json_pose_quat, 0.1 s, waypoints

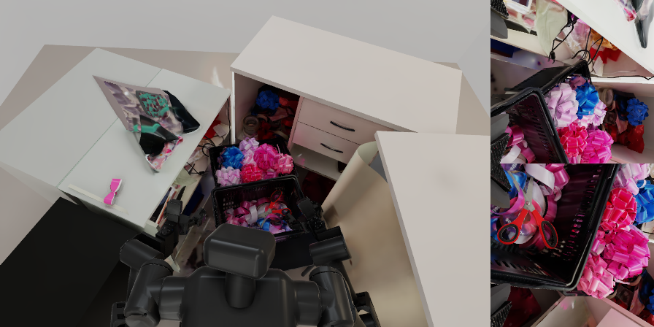R 421 -236 248, 70 22 -67, 48 -84 23, 82. L 381 216 323, 82 -16 -55, -18 -98 0, 82. Camera -86 4 1373, 54 0 -84, 4 -100 3
{"right": {"position": [0.421, -0.236, 0.248], "rotation": [0.001, 0.871, 0.279, 0.404], "gripper": 0.082}, "left": {"position": [0.381, 0.216, 0.323], "rotation": [0.046, 0.877, -0.080, 0.472], "gripper": 0.082}}

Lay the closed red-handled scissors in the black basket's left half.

{"right": {"position": [0.433, -0.211, 0.234], "rotation": [0.014, 0.860, 0.330, 0.388]}}
